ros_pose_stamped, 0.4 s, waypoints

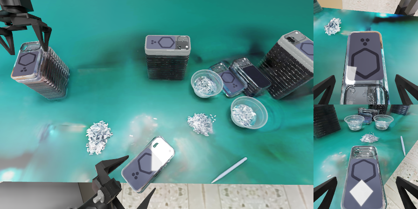R 564 -77 100, 87 24 -44, 27 -96 1, 98. L 414 405 164, -25 -68 -69, -94 34 0, 98. Camera 606 -110 512, 20 40 -90, 89 -46 -1
right_pose: {position: {x: 0.5644, y: -0.0766, z: 0.1000}, orientation: {x: -0.839, y: -0.119, z: -0.526, w: 0.070}}
right_gripper: {position: 0.0982}
left_pose: {position: {x: 0.4144, y: 0.4052, z: 0.1639}, orientation: {x: 0.530, y: -0.752, z: 0.224, w: 0.322}}
left_gripper: {position: 0.0984}

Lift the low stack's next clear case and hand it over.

right_pose: {position: {x: 0.5609, y: -0.0748, z: 0.0840}, orientation: {x: -0.843, y: -0.117, z: -0.519, w: 0.071}}
right_gripper: {position: 0.0943}
left_pose: {position: {x: 0.4137, y: 0.4047, z: 0.1639}, orientation: {x: 0.531, y: -0.752, z: 0.226, w: 0.319}}
left_gripper: {position: 0.1000}
